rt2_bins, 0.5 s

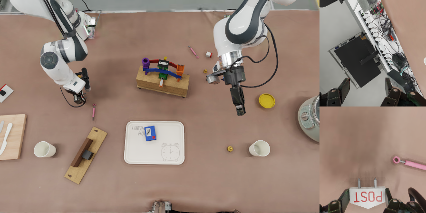R 440 -439 38, 3 -4 -100, 95 32 2, 59. L 622 314 326, 94 19 -29, -35 45 -82, 60. Camera 852 20 1050, -33 -2 -94, -1 100 -2

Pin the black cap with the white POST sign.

0 116 191 198 88 91 160 196 128 128 128 128 128 128 74
